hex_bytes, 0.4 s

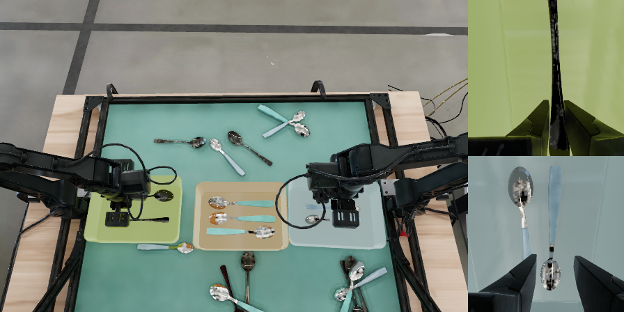R 257 922 292, 0 100 0, 7 0 100, 28. L -333 1000 326, 1 99 12, 0 13 -99, 11. Camera 1016, -2 91 42, 100 2 0

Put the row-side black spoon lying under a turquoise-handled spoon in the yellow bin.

800800800800800800A4A7D87F98038148087FA9EA
